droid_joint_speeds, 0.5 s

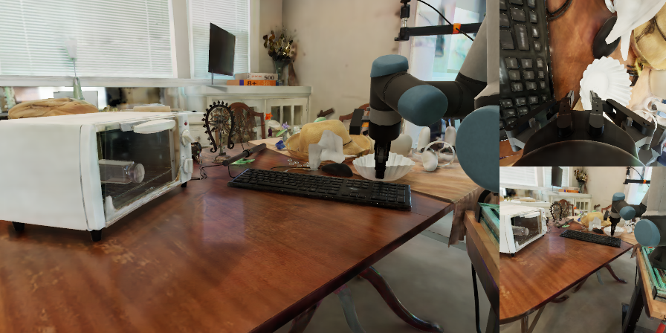R joints -235 -79 144 -176 -104 -58, 306 -302 49, 1 -42 -91, 1 -91 42, 35. Camera 275 624 258, 41 -88 -23, -91 -42 0

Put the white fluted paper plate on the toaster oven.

[0.00, 0.00, 0.00, 0.01, 0.00, 0.00, 1.00]
